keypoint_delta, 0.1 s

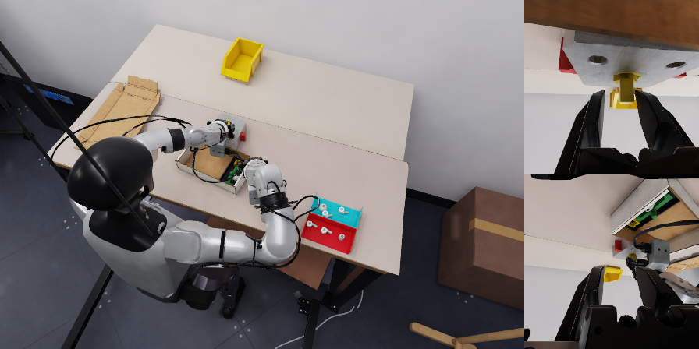R -26 784 493, -11 71 69, -99 -2 -14, 33. L -117 873 697, 19 66 72, -97 1 25, 31. Camera 937, 0 86 50, 100 0 0

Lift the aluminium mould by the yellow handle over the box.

R500500500495500500504500501 L497504508511498498481499507
